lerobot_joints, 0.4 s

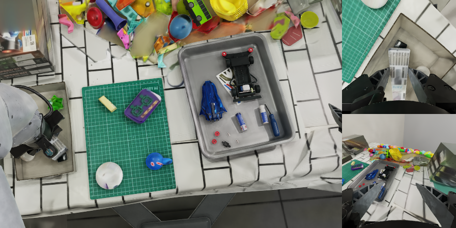R joints -14 21 -20 -112 71 1 19, 356 -385 202, 74 34 -58, 40 -92 -2, 78. L joints -19 -79 100 -93 -26 -17 -1, 362 310 30, 1 0 -100, -63 78 -1, 40. Camera 155 14 997, 24 -2 -97, -9 -100 0
{"right_j1.pos": -13.9, "right_j2.pos": 21.4, "right_j3.pos": -20.3, "right_j4.pos": -112.4, "right_j5.pos": 70.8, "right_j6.pos": 1.2, "right_j7.pos": 18.7, "right_grip.pos": 100, "left_j1.pos": -19.2, "left_j2.pos": -79.3, "left_j3.pos": 99.8, "left_j4.pos": -93.3, "left_j5.pos": -26.2, "left_j6.pos": -16.5, "left_j7.pos": -1.3, "left_grip.pos": 51}

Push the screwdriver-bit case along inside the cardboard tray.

{"right_j1.pos": -13.9, "right_j2.pos": 21.4, "right_j3.pos": -20.3, "right_j4.pos": -112.4, "right_j5.pos": 70.8, "right_j6.pos": 1.2, "right_j7.pos": 18.7, "right_grip.pos": 100, "left_j1.pos": -20.7, "left_j2.pos": -77.8, "left_j3.pos": 99.2, "left_j4.pos": -98.3, "left_j5.pos": -33.0, "left_j6.pos": -12.8, "left_j7.pos": -2.6, "left_grip.pos": 38}
